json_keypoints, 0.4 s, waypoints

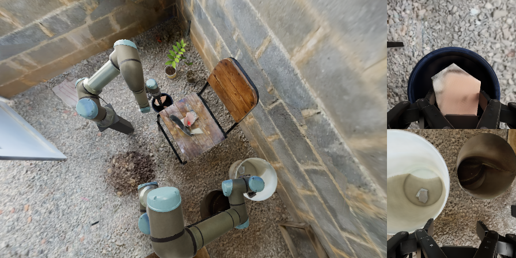R 548 -507 483, -10 -3 -99, -99 7 10, 76. L 412 390 177, -4 -6 -100, 20 98 -6, 77. Camera 387 -241 1620, 10 16 -98, 84 -54 -1
{"right": {"points": [559.5, -503.3, 602.6, 595.4, -510.9, 478.6, 499.7, -503.7, 488.0]}, "left": {"points": [416.4, 396.9, 296.4, 421.4, 437.8, 173.7, 402.2, 342.7, 179.7]}}

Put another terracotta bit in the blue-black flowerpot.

{"right": {"points": [559.6, -503.1, 602.5, 595.9, -510.8, 478.5, 499.6, -503.6, 487.9]}, "left": {"points": [422.9, 386.9, 235.3, 424.8, 421.6, 113.1, 414.7, 338.8, 118.0]}}
